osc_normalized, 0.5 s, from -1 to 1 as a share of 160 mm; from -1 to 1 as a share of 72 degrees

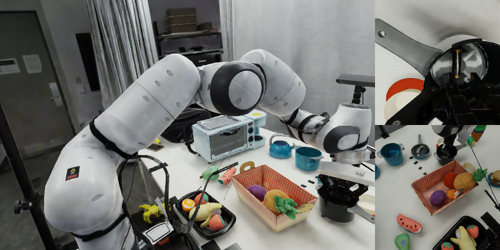R 722 -120 64, 0 2 -100, -33 94 2, 24. Camera 34 -410 614, 41 85 -33, 87 -47 -13

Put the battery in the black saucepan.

[0.001, 0.000, 0.459, 0.001, -0.002, 0.001, -0.47]
